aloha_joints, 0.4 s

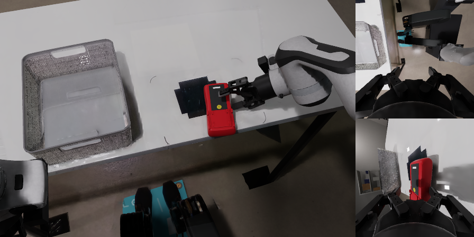R joints -41 42 32 -99 42 125 -79, 669 -253 61, 18 79 -58, -11 -58 -81, 85. L joints 0 -43 0 -144 1 101 44, 327 256 318, 0 1 -100, -100 -2 0, 85. Camera 148 20 901, 50 -11 -86, -21 -98 0
[0.001, -0.748, 0.007, -2.508, 0.018, 1.763, 0.770, 1.00, -0.716, 0.740, 0.551, -1.735, 0.733, 2.179, -1.371, 1.00]

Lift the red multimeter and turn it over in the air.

[0.001, -0.748, 0.007, -2.508, 0.018, 1.763, 0.770, 1.00, -0.578, 0.579, 0.462, -1.769, 0.521, 2.234, -1.134, 0.99]
